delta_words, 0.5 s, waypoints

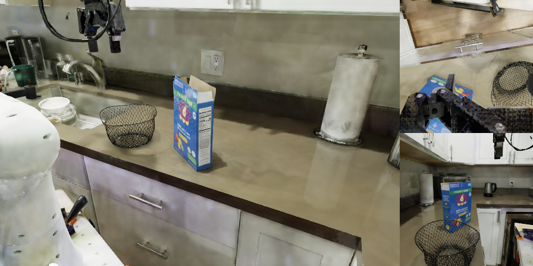R -232 111 651, 3 99 -10, -79 9 61, 89. Camera 452, 1 45 89, 100 -1 0

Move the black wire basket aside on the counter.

R left 42 down 52 away 64 tipnear 7 ccw 12 tipright 2 close 21
